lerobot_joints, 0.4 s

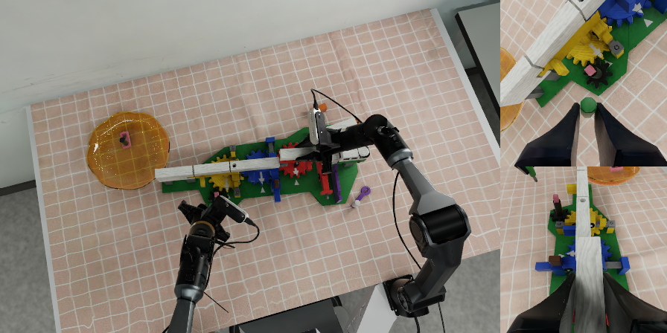R joints 3 115 -86 55 63 -102, 428 -118 155, 15 73 -67, 98 -19 1, 26. L joints -22 87 -57 5 34 28, 348 161 140, 47 -11 -88, -73 -60 -32, 14. Camera 167 97 1180, 25 -7 -97, -27 -96 0
{"right_j1.pos": 3.4, "right_j2.pos": 114.9, "right_j3.pos": -86.0, "right_j4.pos": 55.1, "right_j5.pos": 63.5, "right_j6.pos": -102.0, "right_grip.pos": 26, "left_j1.pos": -21.9, "left_j2.pos": 86.8, "left_j3.pos": -57.4, "left_j4.pos": 4.8, "left_j5.pos": 34.3, "left_j6.pos": 27.9, "left_grip.pos": 14}

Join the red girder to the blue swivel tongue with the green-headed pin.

{"right_j1.pos": 3.5, "right_j2.pos": 115.4, "right_j3.pos": -86.3, "right_j4.pos": 53.4, "right_j5.pos": 63.9, "right_j6.pos": -101.0, "right_grip.pos": 0, "left_j1.pos": -30.8, "left_j2.pos": 88.9, "left_j3.pos": -61.5, "left_j4.pos": 14.7, "left_j5.pos": 32.4, "left_j6.pos": 46.3, "left_grip.pos": 0}
